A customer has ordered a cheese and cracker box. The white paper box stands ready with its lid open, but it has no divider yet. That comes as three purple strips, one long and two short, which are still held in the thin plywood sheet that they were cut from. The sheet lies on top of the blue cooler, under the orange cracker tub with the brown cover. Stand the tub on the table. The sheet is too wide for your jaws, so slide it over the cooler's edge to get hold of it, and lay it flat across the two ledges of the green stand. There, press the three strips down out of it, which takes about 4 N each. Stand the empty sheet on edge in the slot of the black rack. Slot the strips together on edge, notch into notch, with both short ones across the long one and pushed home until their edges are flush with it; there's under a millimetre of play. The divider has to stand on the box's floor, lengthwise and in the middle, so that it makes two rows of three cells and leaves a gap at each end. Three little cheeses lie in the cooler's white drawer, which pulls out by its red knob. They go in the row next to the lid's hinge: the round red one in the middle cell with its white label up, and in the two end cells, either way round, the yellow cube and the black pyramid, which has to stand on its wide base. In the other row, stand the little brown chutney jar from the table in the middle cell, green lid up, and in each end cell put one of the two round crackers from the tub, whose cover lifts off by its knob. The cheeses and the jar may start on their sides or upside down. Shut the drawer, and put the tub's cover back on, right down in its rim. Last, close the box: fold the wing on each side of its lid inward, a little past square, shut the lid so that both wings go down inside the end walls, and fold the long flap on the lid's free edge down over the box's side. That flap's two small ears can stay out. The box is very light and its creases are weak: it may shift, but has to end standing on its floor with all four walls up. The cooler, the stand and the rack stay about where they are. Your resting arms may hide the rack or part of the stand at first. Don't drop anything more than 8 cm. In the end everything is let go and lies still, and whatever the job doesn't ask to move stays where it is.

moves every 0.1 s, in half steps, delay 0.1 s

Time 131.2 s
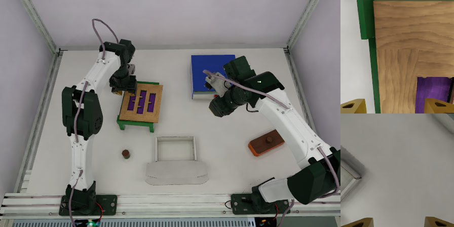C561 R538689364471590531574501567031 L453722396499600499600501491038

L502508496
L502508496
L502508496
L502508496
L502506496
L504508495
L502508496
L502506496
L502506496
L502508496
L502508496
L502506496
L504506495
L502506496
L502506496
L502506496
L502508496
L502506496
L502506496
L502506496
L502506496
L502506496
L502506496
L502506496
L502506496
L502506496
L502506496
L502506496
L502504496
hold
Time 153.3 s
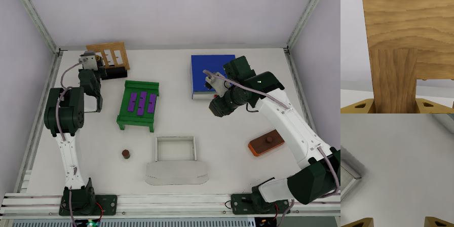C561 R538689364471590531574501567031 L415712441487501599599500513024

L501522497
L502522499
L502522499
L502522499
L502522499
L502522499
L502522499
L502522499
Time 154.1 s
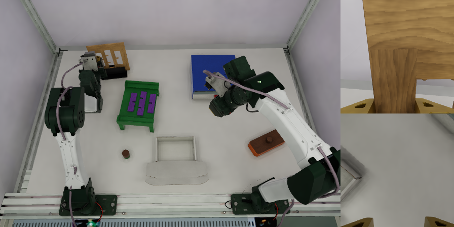C561 R538689364471590531574501567031 L415712441487500599599500513024

L502522499
L500522500493500500490
L500520500493500500490
L502520499493500500490
L502520499493500500490
L500520500493500500490
L502520499493500500490
L502520499493500500490
L500520500493500500490
L500520500493500500490
L500520500493500500490
L502520499493500500490
L500520500493500500490
L500520500493500500490
L502520499493500500490
L500520500493500500490
L500518500493500500514
L502514499493500500514
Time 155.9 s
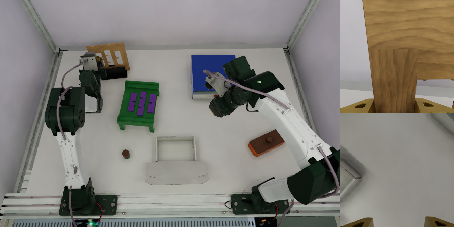C561 R538689364471590531574501567031 L415712441487499599599500513025

L502512499493500500513
L500500500
L500488500
L500484500
L500484500
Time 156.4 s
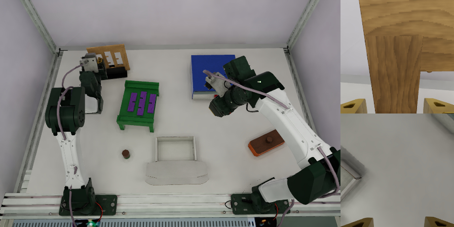C561 R538689364471590531574501567031 L415714440487502599599500513037

L500484500
L500484500
L500484500
L500484500
L500484500
L500486500
L500486500
L501486502
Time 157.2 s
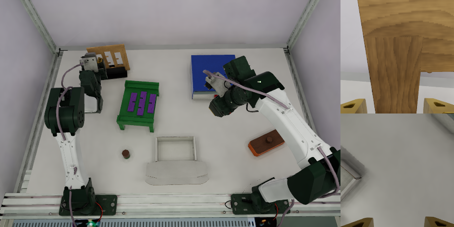C561 R538689364471590531574501567031 L415714440487505599599500513037

L501486502
L501486502
L501484502
L500486500
L500486500
L501484502
L501484502
L500486500
L500484500
L501484502
L501486502
L501484502
L500486500
L500486500
L501486502
L501484502
L503486482
L506488464
L508488448
L508474445512500500500
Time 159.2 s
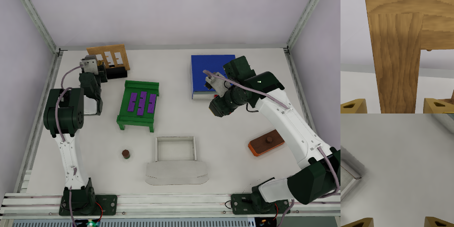C561 R538689364471590531574501567031 L415718435487510599599501513037

L512422436517500501500
L515376425522500501500
L526362425514500500495
L541380433504502500495
L547432443488502500500
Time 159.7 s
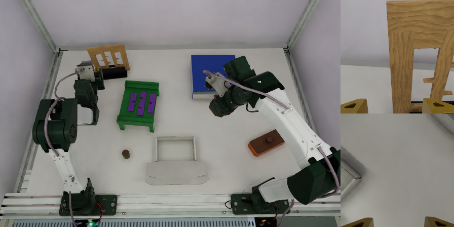C561 R538689364471590531574501567031 L418701420489506599599500511033

L552488444467502499500
L554520443452500499500
L559530443445500499500
L561532443443500500500
L559530447443500500500
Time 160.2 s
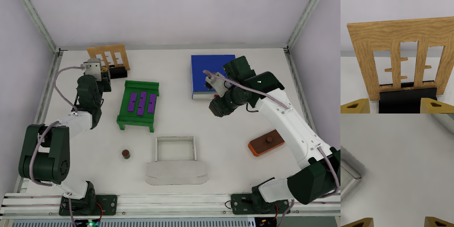C561 R538689364471590531574501567031 L432698409496530595600503504033

L557518451445498499500
L558508450448498499500
L556506446448498499500
L557506444447498502500
L555508440447498502500
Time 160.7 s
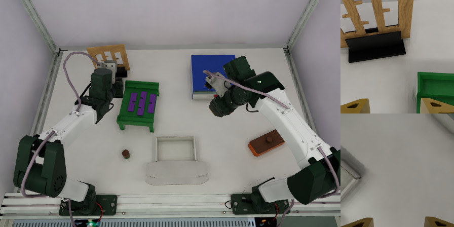C561 R538689364471590531574501567031 L446701399501560580600502497033

L556508442447498502500
L556516442446498503500
L556528442442498505500
L558534438439500505500
L556538439441500504500
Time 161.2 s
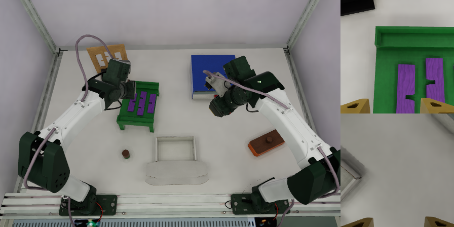C561 R538689364471590531574501567031 L458700389503582558600502493033

L554540443441500504500
L543552452441500504500
L532558461446500503500
L520552468455498504500
L514546477464498503500
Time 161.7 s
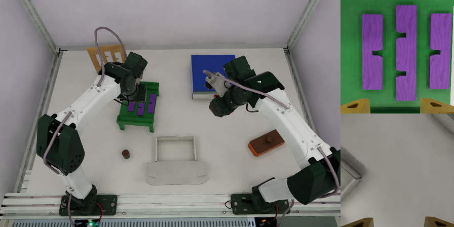C561 R538689364471590531574501567031 L466707381502596529600500491033

L511536488473498502500
L510534496478500502500
L509532499480500503500
L509532499482500502500
L506530501485498502500
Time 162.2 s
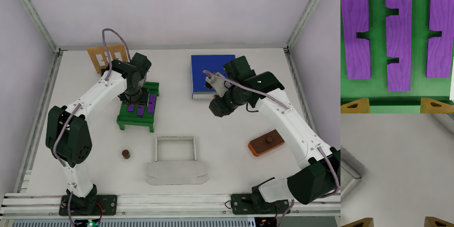C561 R538689364471590531574501567031 L467712379502599517600500490033

L504528502485498502500
L503526505485498502500
L501522506488498503500
L501518506492498503500
L500514504492500503500
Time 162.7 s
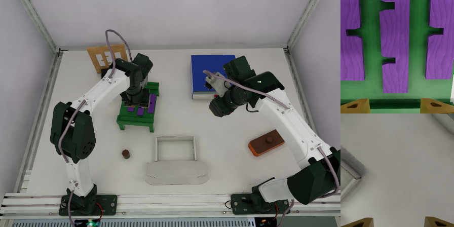C561 R538689364471590531574501567031 L468714379502599512600499490033

L500512504495500503500
L501512506
L500514507
L500512507
L500512507
L500512507
L500512507
L500512507
L499512506
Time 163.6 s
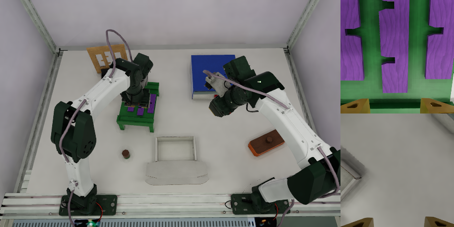C561 R538689364471590531574501567031 L468715379502599511600499490033

L498510501
L497504499
hold
hold
L499512498494500501500
L498524497489500502500
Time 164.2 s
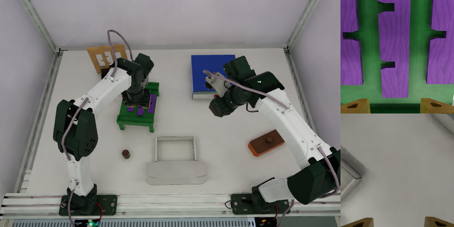C561 R538689364471590531574501567031 L468716379501600509600500491033

L499534494487500501500
L499536491486500500500
L501528490488502500500
L502524492490502499500
L500524493493502500500
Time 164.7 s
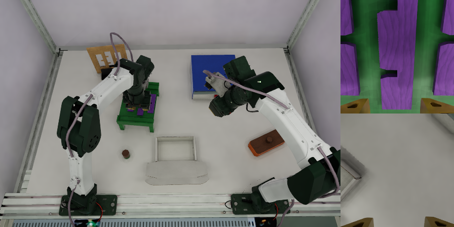C561 R538689364471590531574501567031 L468721379500600503600500492033

L500520493
L500522493
L500526493
L500528493
L500526496
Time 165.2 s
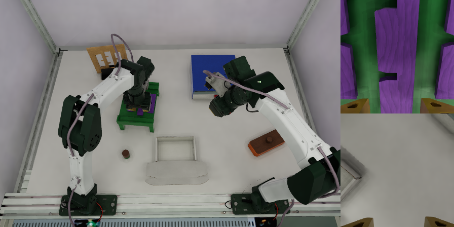C561 R538689364471590531574501567031 L468722378499600501600501492033

L502522499
L502520499
L502520499
L501520497
L502520496
L502520496
L502518496
L502518496
L502518496
L501518497
L502518496
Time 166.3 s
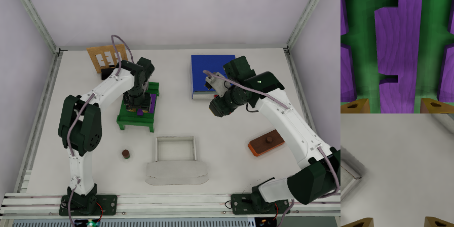C561 R538689364471590531574501567031 L468723379500600501600500492033

L502516499
L502512499
L502512499
L502512499
L502512499
L502512499
L502512499
L501510497
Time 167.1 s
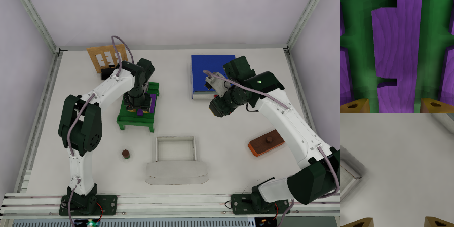C561 R538689364471590531574501567031 L468724378500600501600500491033

L502506499
hold
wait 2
L500500500500500500495
L500500500500500500495
L500500500500500500490
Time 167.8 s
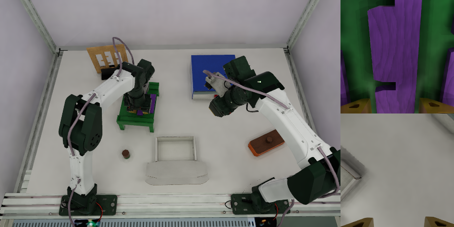C561 R538689364471590531574501567031 L468725378500600500600500491029

L500500500500500500490
L500500500500500500490
L500500500500500500490
L500500500500500500495
L500500500500500500495
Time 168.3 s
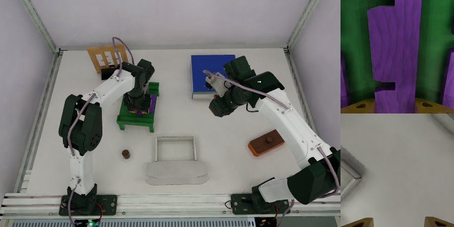C561 R538689364471590531574501567031 L468725378500600500600500491023

L500500500500500500495
L500500500500500500505
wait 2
L500476500503500501500
L500452500506500499500
L501422502521504499500
L502394503535506499500
L501394502537506498500
L504400502543516504500
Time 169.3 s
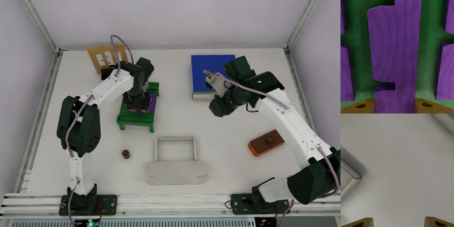C561 R538689364471590531574501567031 L468718379502600508599499490023

L506424501544524510500
L508446505546532516500
L510450513548536517500
L511446521553538517500
L513442525556538515500
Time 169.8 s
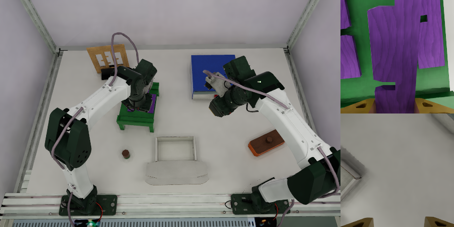C561 R538689364471590531574501567031 L470712376499597525595509471023

L514440527557538516500
L518438529559538515500
L519436531559538515500
L519434531558538514500
L522432531560540513500
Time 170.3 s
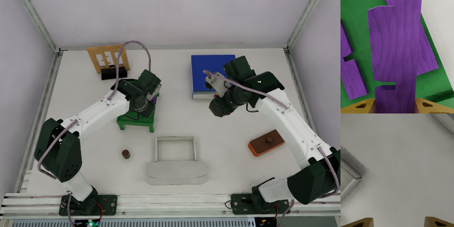C561 R538689364471590531574501567031 L472711377499589546583526451023

L523428530560540513500
L525426529560540510500
L528424530560538510500
L528422530560538510500
L530420529562538509500
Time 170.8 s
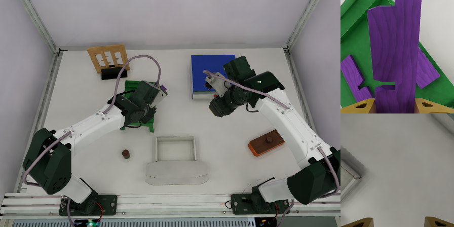C561 R538689364471590531574501567031 L475709378507577564564546438023

R477494519495500503500 L527420528558534506500
R453488538493500507500 L526418526553530502500
R436484556490500511500 L526416526549526500500
R443488540490500511500 L523420521543518497500
R440488532485500514500 L522424517542518495500
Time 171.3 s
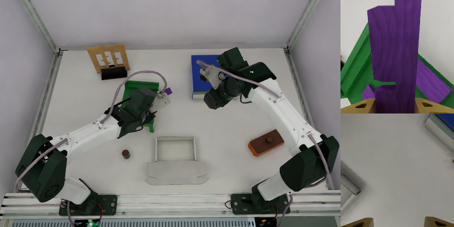C561 R532688373470590531574502567031 L478707380516565574546562436023

R435484531483500515500 L523426514542520495500
R422482541481498519500 L523426511542524495500
R437490527482498516500 L523426511538520493500
R432498516481498514500 L526422512541522494500
R425500511479498515500 L528420511542526495500
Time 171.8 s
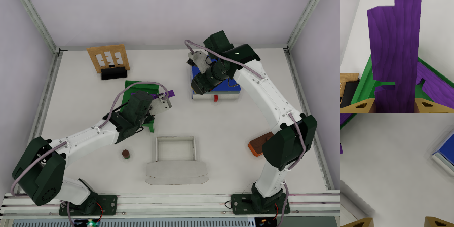C561 R522684383464590527574510566031 L479706381522557579534572439023

R419498513481498514500 L527422509541526494500
R423514489482498513500 L529418508546532495500
R431526465482500509500 L530414510549536496500
R438532449485500507500 L528412511553540498500
R438534449490500506500 L531406512557542497500
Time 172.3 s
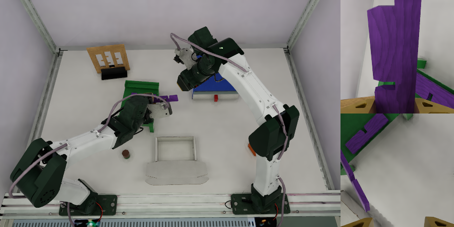C561 R509687382460590520573517567031 L482705381535548581517582445023

R457520468495502508500 L534404509558544499500
R474494485501504509500 L535404507560546498500
R488474500506506510500 L536404506559546501500
R493474500506504510500 L535410504559546501500
R494476499505502508500 L536418501556548503500
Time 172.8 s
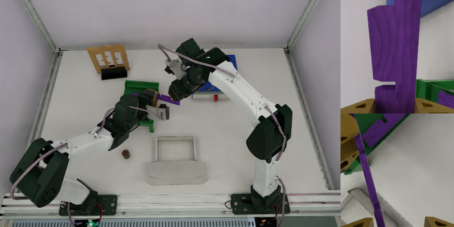C561 R504692378460590516573520566031 L486699383553532578499593463023

R496480498504502507500 L535428499555548506500
R496484498503502505500 L535446499548544505500
R496484498503502505500 L539460499541540505500
R496484498503502505500 L536470501529528501500
R496484498503502505500 L530470503522518498500
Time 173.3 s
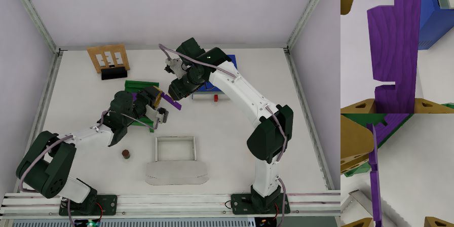C561 R504691378460590517573520566031 L491700384569526568483597480023

R496484498503502505500 L523460507519510493500
R498484497 L519450507518506491500
R498488497 L518450510517504489500
R498494497 L519450512514502489500
R498502497 L522454512514502489500
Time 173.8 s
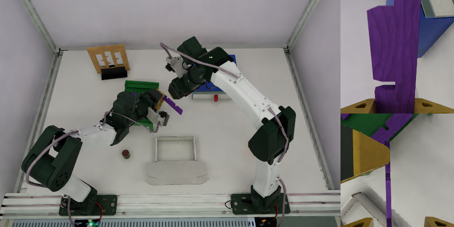C561 R504689378458589519573520565031 L492704384570528565480596480023

R498504497 L522454512513502490500
R498504497 L519450516514502489500
R498504497 L518442514516502488500
R498504497 L517440513516502488500
R498502497 L517436513518502487500
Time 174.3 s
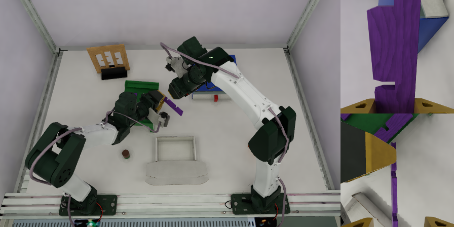C561 R504689378458589519573520565031 L492707384570530565479595478023

L517436513518502487500
L517436513518502487500
L516436511518502487500
L516434511518502487500
L515442509516502488500
L513450506513502490500
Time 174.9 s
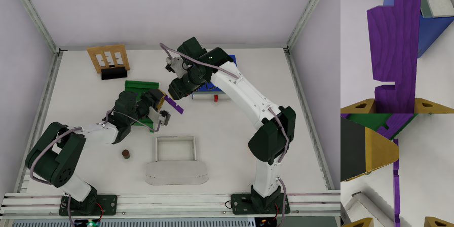C561 R504689378459589519573520565031 L493704385570528565480596480023

L512454504513502490500
L512454504511502491500
L512454504511502491500
L512456504511502491500
L512456504511502491500
L512458504511502491500
L512456504511502491500
L512456504511502491500
L512458504511502491500
L512456504511502491500
L512458504511502491500
L512456504511502491500
L512456504511502491500
L512456504511502491500
L512456504511502491500
L512458504511502491500
L511462503509502492500
L509472499507502493500
